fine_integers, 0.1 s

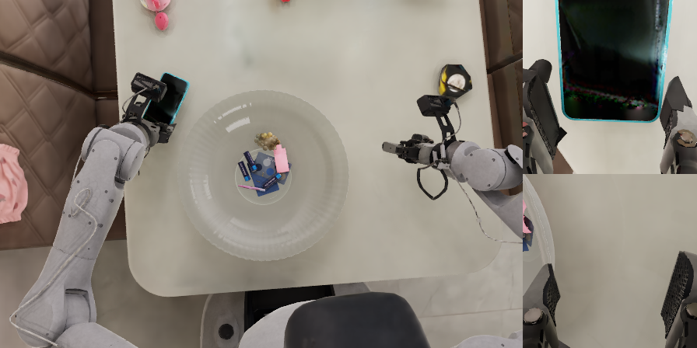R 413 -233 119, 32 52 -79, 2 -84 -54, 78. L 518 303 75, 40 -18 -90, -45 -89 -2, 70. Camera 291 81 1322, 7 -1 -100, -8 -100 0
41262,-23287,11869,-25352,1001,-4305,7786,51832,30344,7512,28980,-6927,6743,7034

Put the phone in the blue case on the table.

38958,-21083,12397,-24644,1354,-4293,7645,52594,31698,4707,29237,-6499,6738,4974
